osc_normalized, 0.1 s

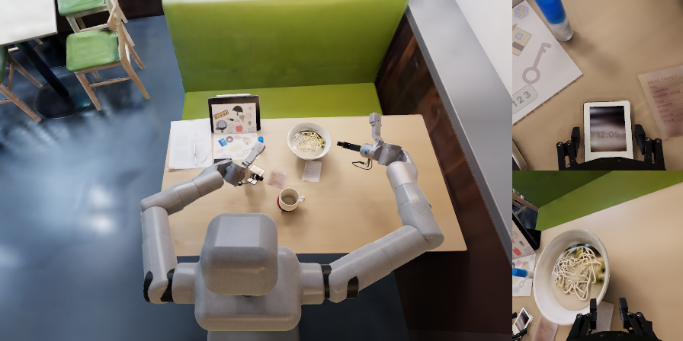R 590 -407 164, 63 38 -68, 3 -88 -47, 29. L 528 -15 20, 43 -28 -86, -55 -83 -1, 70. Camera -88 -23 1238, 46 0 -89, -1 -100 0

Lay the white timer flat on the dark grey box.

[0.000, 0.000, 0.000, 0.000, 0.000, 0.000, 0.15, 0.002, 0.001, 0.003, 0.000, 0.000, 0.000, -0.94]
